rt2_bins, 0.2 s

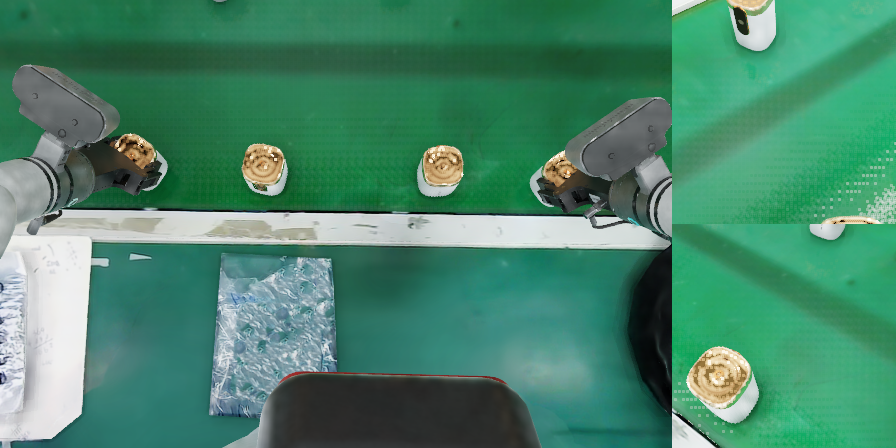R 344 -246 106, 34 24 -91, 59 -81 1, 49. L 356 260 107, 36 -23 -91, -54 -84 0, 49. Camera 134 19 1059, 15 0 -99, 2 -100 0

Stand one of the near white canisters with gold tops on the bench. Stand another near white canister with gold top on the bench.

0 112 149 127 129 127 162 103 104 92 128 129 127 95 103
